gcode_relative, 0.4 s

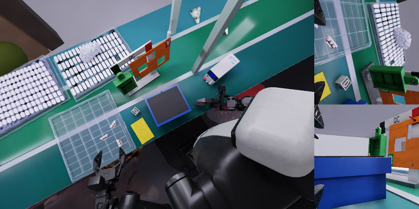R 243 -106 114, 57 82 0, 0 0 -100, 92. L 273 452 240, 78 -28 -57, -35 -94 -2, 92. Camera 227 192 927, 16 -10 -98, -53 -85 0

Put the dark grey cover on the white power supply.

T1 G91 G1 X0.0 Y0.4 Z-0.5
T2 G91 G1 X40.0 Y-45.0 Z-8.3 A-2.1 B-3.0 C-10.1 S92.4
